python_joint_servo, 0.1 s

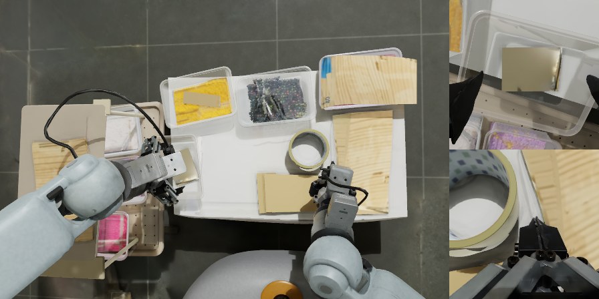R joints -53 65 -18 110 73 -24 76, 417 -116 24, 56 -12 -82, -21 -98 0, 0. L joints -31 -30 91 -102 -49 40 27, 412 238 74, 8 -18 -98, -94 -33 -1, 92. Camera 440 4 910, 1 15 -99, -1 -99 -15
right.servo_j([-0.920, 1.127, -0.320, 1.916, 1.274, -0.421, 1.334])
right.gripper.move(0.000)
left.servo_j([-0.534, -0.524, 1.595, -1.786, -0.848, 0.697, 0.475])
left.gripper.move(0.092)

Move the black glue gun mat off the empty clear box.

left.servo_j([-0.563, -0.569, 1.695, -1.750, -0.898, 0.639, 0.429])
